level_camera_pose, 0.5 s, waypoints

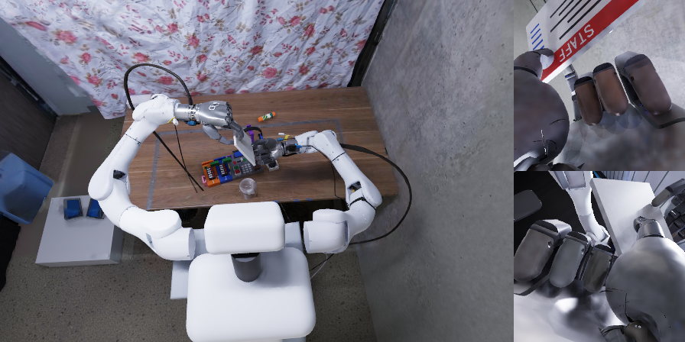R -39 869 557, -46 -73 -51, 72 -64 26, 29, tips -46 -135 236, -45 -174 240, -20 -140 138, -1 -142 133, 16 -149 128. L -76 790 536, 54 83 -15, 81 -45 37, 6, tips -78 153 209, -79 173 214, -43 152 124, -25 150 119, -8 162 112. Camera 1305, -1 88 47, 100 1 0
R490717389454427449572436526029t500500500i500500500m500500500r500500500l500500500 L481697384554583485581455537006t500500500i500500500m500500500r500500500l500500500

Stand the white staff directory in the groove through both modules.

R496723393453427450572436526032 L481697384554582484581454536000
